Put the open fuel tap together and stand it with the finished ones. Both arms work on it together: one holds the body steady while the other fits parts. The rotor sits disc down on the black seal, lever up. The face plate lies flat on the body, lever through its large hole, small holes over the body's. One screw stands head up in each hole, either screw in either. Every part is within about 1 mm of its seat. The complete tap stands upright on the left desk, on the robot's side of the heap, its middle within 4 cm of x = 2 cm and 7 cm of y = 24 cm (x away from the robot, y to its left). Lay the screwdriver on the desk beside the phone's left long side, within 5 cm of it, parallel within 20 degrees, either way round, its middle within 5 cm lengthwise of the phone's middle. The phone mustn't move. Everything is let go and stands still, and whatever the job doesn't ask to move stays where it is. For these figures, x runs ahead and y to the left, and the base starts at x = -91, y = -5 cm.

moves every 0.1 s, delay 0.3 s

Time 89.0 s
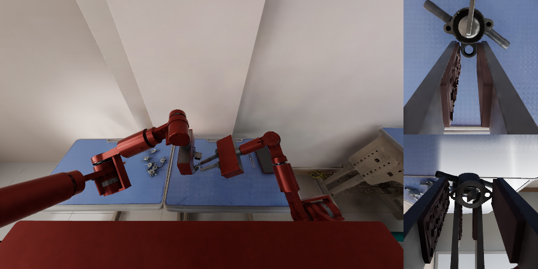C548 R500641327420559496505500400029e584626275 L489645328507600500499500400010e426594306 E500548

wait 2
R499498499
R497496499
R496498500
R496500500
R496500500
R496500500
R498500500
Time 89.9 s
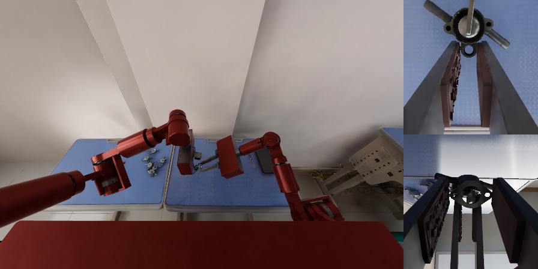C548 R499641327419559497504500400029e583626275 L489645328507600500499500400010e426594306 E500548

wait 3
R498500500
R497500500
R496500500
R496500500
R497500500
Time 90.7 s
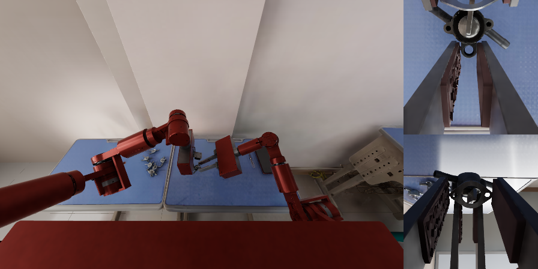C548 R498641327419559497504500400029e582626275 L489645328507600500499500400010e426594306 E500548

hold
hold
hold
R500500499500500497500
R499499499500500493500
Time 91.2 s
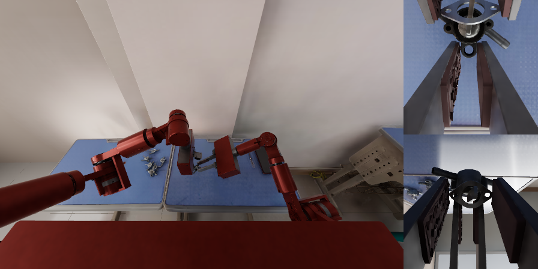C548 R497641327419559497504500400029e582626275 L489645328507600500499500400010e426594306 E500548

R499499499501499491500
R499500500501498491500
R499500500501499491500
R498500500501499491500
R498500501501499492500e500489516
R499499501501499492500e501488516
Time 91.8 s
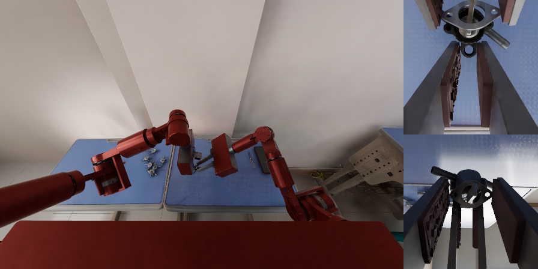C548 R496642327428569496505500400029e579622280 L489645328507600500499500400010e425594306 E500548

R499499500501499491500
R499500500501499491500
R498500500501499491500
R499500501501499491500
R499500500501499492500
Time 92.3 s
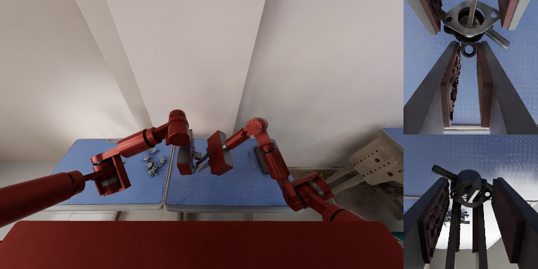C548 R495642327441581496507501400029e577616288 L489646328507600500499500400010e425594306 E500548

R499500500501500492500e494486512
R499499500500500495500e498490509
hold
hold
hold
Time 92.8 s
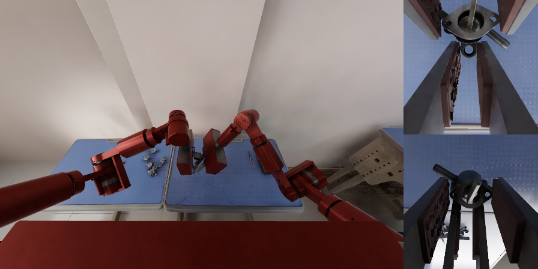C548 R495642327453588497507501400029e573611292 L488646328507600500499500400010e425594306 E500548

hold
R499500501
R497500502
R498500501
hold
hold
